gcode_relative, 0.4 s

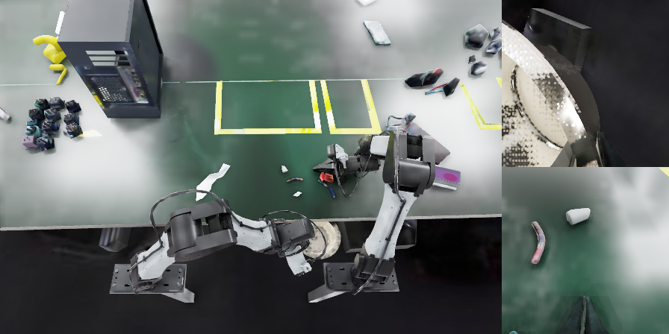R 351 -218 12, 6 93 -37, 100 -7 -1, 0. L 115 -149 -55, 15 -50 -85, -31 79 -52, 13. Camera -124 27 939, 46 -2 -89, -1 -100 1

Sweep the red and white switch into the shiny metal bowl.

T1 G91 G1 X-38.5 Y12.1 Z0.0 A-0.1 B-0.3 C0.5 S0.0
T2 G91 G1 X0.3 Y0.0 Z0.0 A0.0 B0.0 C0.0 S0.0
